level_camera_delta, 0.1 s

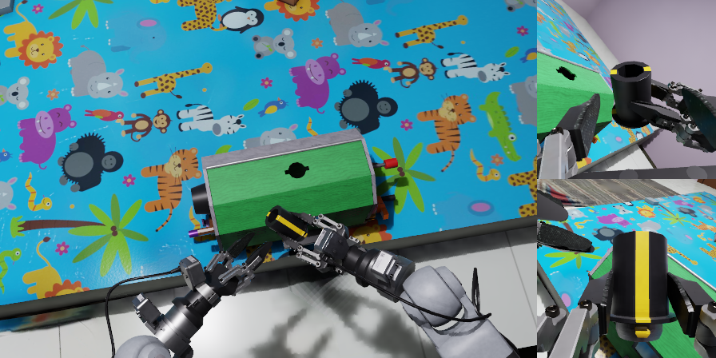R 35 1068 315, -76 38 53, 50 -18 85, 44. L -16 1055 281, 69 0 72, 46 -77 -44, 67. Camera 1605, 0 93 36, 100 0 0

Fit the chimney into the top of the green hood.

R493499496500501502456 L498503500500500501501
